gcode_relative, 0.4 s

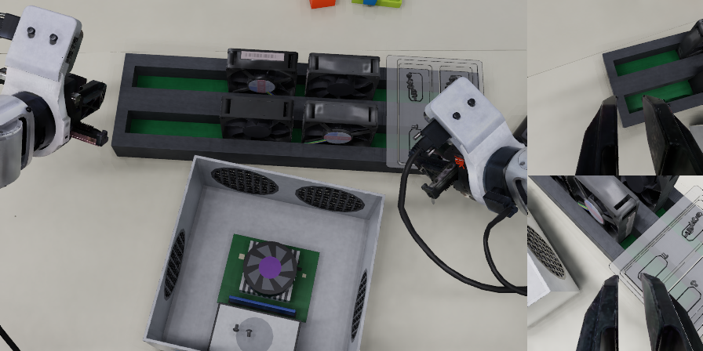R 348 -122 102, 47 47 -75, 71 -70 0, 16. L 385 219 154, 69 -23 -69, -31 -95 1, 17. Camera 89 35 721, 34 1 -94, 4 -100 0

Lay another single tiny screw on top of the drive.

T1 G91 G1 X14.7 Y-3.2 Z-11.5 A-0.2 B0.0 C-16.1 S15.9
T2 G91 G1 X0.0 Y0.0 Z0.0 A0.0 B0.0 C0.0 S17.8
